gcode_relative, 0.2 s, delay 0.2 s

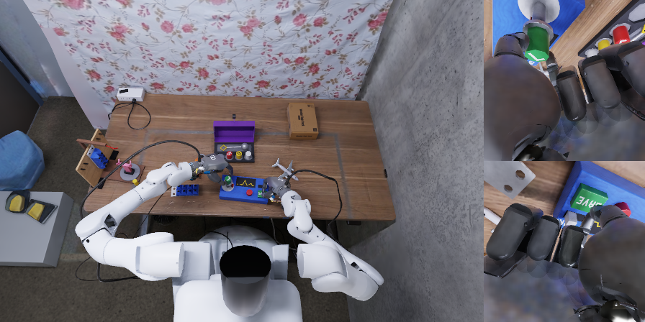R 380 -104 79, -8 30 -95, -95 27 17, 0, tips -48 -160 222, -51 -164 224, -21 -142 134, -1 -145 130, 17 -145 120. L 430 55 108, -11 -22 -97, 88 -48 1, 28, tips -75 149 215, -77 189 216, -35 150 115, -16 152 116, 7 158 113. Camera -142 16 1306, 49 -2 -87, 0 -100 2

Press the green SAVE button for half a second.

T2 G91 G1 X-1.1 Y1.0 Z-4.0 A0.0 B0.0 C0.0 S0.0
